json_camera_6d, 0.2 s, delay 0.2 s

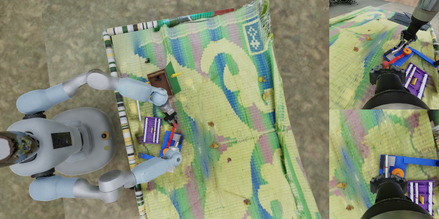R 65 307 1370, 7 14 99, -98 -15 9, 18. L 72 109 1352, 34 62 71, -81 58 -12, 24. Camera 1429, 0 -9 -100
{"right": {"position": [0.065, 0.307, 1.370], "rotation": [-0.158, 0.980, -0.123, -0.985, -0.147, 0.091], "gripper": 0.018}, "left": {"position": [0.072, 0.109, 1.352], "rotation": [0.483, 0.529, -0.698, -0.805, 0.581, -0.117], "gripper": 0.024}}

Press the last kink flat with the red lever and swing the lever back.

{"right": {"position": [0.055, 0.304, 1.331], "rotation": [-0.167, 0.981, -0.097, -0.983, -0.158, 0.091], "gripper": 0.023}, "left": {"position": [0.072, 0.106, 1.353], "rotation": [0.486, 0.529, -0.695, -0.801, 0.587, -0.114], "gripper": 0.012}}
